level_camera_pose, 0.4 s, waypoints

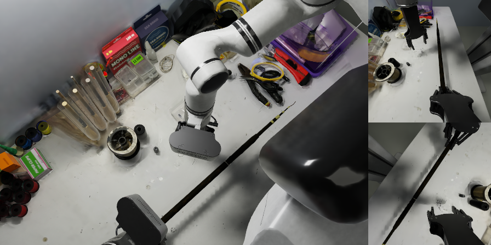R 25 782 219, -2 100 -9, -97 0 23, 62. L -60 777 11, 31 91 28, 66 0 -75, 15. Camera 850, 0 95 32, 100 0 0
R506696305498600491403500523062 L485694253531591528566500425015

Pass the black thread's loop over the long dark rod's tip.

R507702304496600492406499535063 L485694253531591528566500425000
